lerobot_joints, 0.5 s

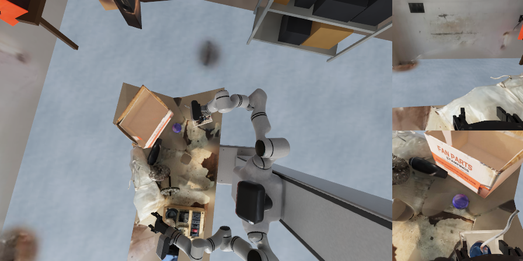R joints 10 75 -67 -107 -111 -106 180, 313 -379 190, 32 11 -94, 21 -98 -4, 64. L joints -28 -121 66 108 165 78 -175, 516 250 216, 81 -8 -59, -11 -99 -1, 64. Camera 308 -239 1155, 0 -5 -100, -100 -9 0
{"right_j1.pos": 10.3, "right_j2.pos": 74.5, "right_j3.pos": -67.0, "right_j4.pos": -107.4, "right_j5.pos": -111.4, "right_j6.pos": -105.6, "right_j7.pos": 180.4, "right_grip.pos": 100, "left_j1.pos": -28.0, "left_j2.pos": -121.2, "left_j3.pos": 66.1, "left_j4.pos": 107.7, "left_j5.pos": 164.6, "left_j6.pos": 78.0, "left_j7.pos": -174.8, "left_grip.pos": 100}

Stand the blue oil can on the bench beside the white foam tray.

{"right_j1.pos": 19.6, "right_j2.pos": 69.1, "right_j3.pos": -78.5, "right_j4.pos": -96.7, "right_j5.pos": -111.1, "right_j6.pos": -109.7, "right_j7.pos": 183.9, "right_grip.pos": 100, "left_j1.pos": -28.0, "left_j2.pos": -121.2, "left_j3.pos": 66.1, "left_j4.pos": 107.7, "left_j5.pos": 164.6, "left_j6.pos": 78.0, "left_j7.pos": -174.8, "left_grip.pos": 100}
